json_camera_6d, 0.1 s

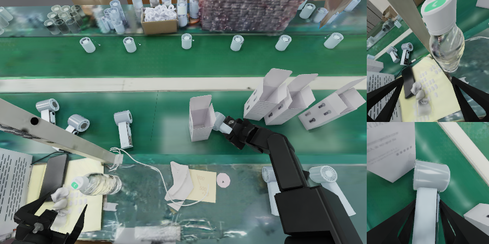R 186 31 658, -39 -17 90, 57 -82 10, 47. L -329 228 443, 1 -48 88, 86 46 24, 99. Camera 643, -2 -39 -92
{"right": {"position": [0.186, 0.031, 0.658], "rotation": [-0.722, -0.554, -0.415, 0.570, -0.816, 0.097], "gripper": 0.047}, "left": {"position": [-0.329, 0.228, 0.443], "rotation": [0.513, -0.750, -0.417, 0.858, 0.456, 0.235], "gripper": 0.099}}

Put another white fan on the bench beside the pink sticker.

{"right": {"position": [0.191, 0.028, 0.646], "rotation": [-0.727, -0.559, -0.400, 0.578, -0.812, 0.085], "gripper": 0.002}, "left": {"position": [-0.329, 0.228, 0.443], "rotation": [0.513, -0.750, -0.417, 0.858, 0.456, 0.235], "gripper": 0.099}}
